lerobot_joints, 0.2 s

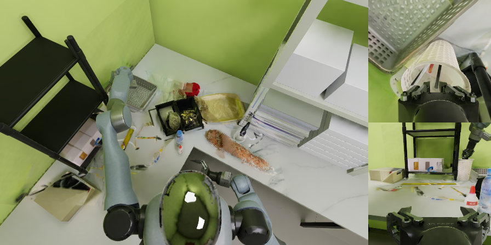R joints -89 59 23 113 13 7 -53, 266 -13 70, 29 93 -20, 95 -30 0, 103. L joints 141 77 -39 -31 -57 25 66, 659 466 114, -3 49 -87, -94 -32 -15, 20. Camera -4 18 1211, 44 -1 -90, 1 -100 1
{"right_j1.pos": -89.2, "right_j2.pos": 59.4, "right_j3.pos": 23.2, "right_j4.pos": 112.8, "right_j5.pos": 13.4, "right_j6.pos": 7.1, "right_j7.pos": -53.3, "right_grip.pos": 100, "left_j1.pos": 141.0, "left_j2.pos": 77.0, "left_j3.pos": -39.5, "left_j4.pos": -31.0, "left_j5.pos": -56.8, "left_j6.pos": 25.3, "left_j7.pos": 66.4, "left_grip.pos": 20}

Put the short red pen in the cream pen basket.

{"right_j1.pos": -89.2, "right_j2.pos": 59.4, "right_j3.pos": 23.2, "right_j4.pos": 112.8, "right_j5.pos": 13.4, "right_j6.pos": 7.1, "right_j7.pos": -53.3, "right_grip.pos": 100, "left_j1.pos": 140.8, "left_j2.pos": 77.1, "left_j3.pos": -39.4, "left_j4.pos": -30.9, "left_j5.pos": -56.7, "left_j6.pos": 25.2, "left_j7.pos": 66.5, "left_grip.pos": 20}
